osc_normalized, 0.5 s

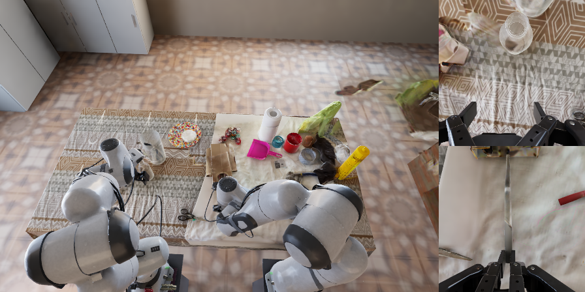R 273 -22 50, 1 -2 -100, 11 -99 2, 11. L 357 423 147, 0 0 -100, 13 -99 0, 88. Camera -101 3 1229, 54 2 -84, 5 -100 1

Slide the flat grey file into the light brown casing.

[0.281, 0.032, -0.059, 0.000, 0.004, -0.001, 0.99, 0.002, 0.001, 0.001, 0.000, 0.000, 0.000, -0.99]
